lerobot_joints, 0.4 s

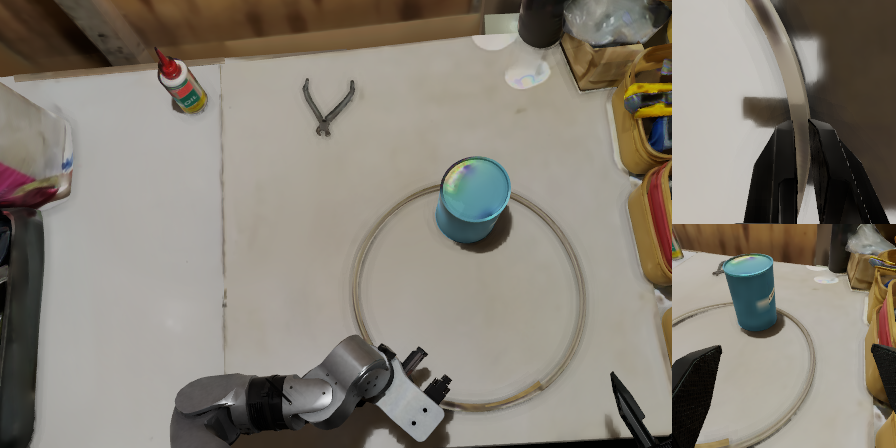R joints 22 -19 -68 -37 32 41 72, 169 -276 192, 90 37 -24, 38 -92 -1, 82. L joints -42 30 -67 -31 34 43 -80, 141 -19 21, -13 -34 -93, -75 64 -13, 7. Camera 152 -4 858, 25 10 -96, 1 -100 -10
{"right_j1.pos": 21.6, "right_j2.pos": -18.9, "right_j3.pos": -68.3, "right_j4.pos": -37.2, "right_j5.pos": 31.6, "right_j6.pos": 41.4, "right_j7.pos": 72.4, "right_grip.pos": 100, "left_j1.pos": -42.4, "left_j2.pos": 30.5, "left_j3.pos": -66.7, "left_j4.pos": -30.9, "left_j5.pos": 33.6, "left_j6.pos": 43.1, "left_j7.pos": -80.2, "left_grip.pos": 8}

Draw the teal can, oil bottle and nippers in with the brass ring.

{"right_j1.pos": 21.6, "right_j2.pos": -18.9, "right_j3.pos": -68.3, "right_j4.pos": -37.2, "right_j5.pos": 31.6, "right_j6.pos": 41.4, "right_j7.pos": 72.4, "right_grip.pos": 100, "left_j1.pos": -44.0, "left_j2.pos": 31.4, "left_j3.pos": -74.9, "left_j4.pos": -38.2, "left_j5.pos": 34.5, "left_j6.pos": 52.8, "left_j7.pos": -76.2, "left_grip.pos": 0}
